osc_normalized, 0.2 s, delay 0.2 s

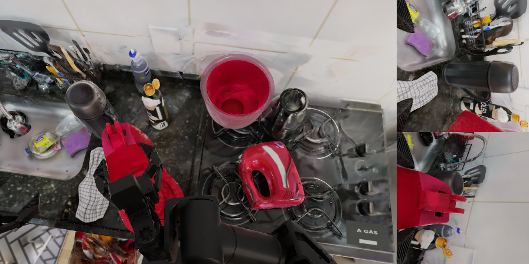R 370 78 289, 78 52 -36, 56 -83 0, 87. L 274 334 186, 79 -21 -57, -28 -96 -3, 95. Camera 201 -132 953, 33 4 -94, 13 -99 0

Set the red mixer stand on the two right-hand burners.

[0.054, -0.188, 0.207, -0.006, 0.006, -0.022, 0.03, 0.000, 0.000, 0.000, 0.000, 0.000, 0.000, -1.00]
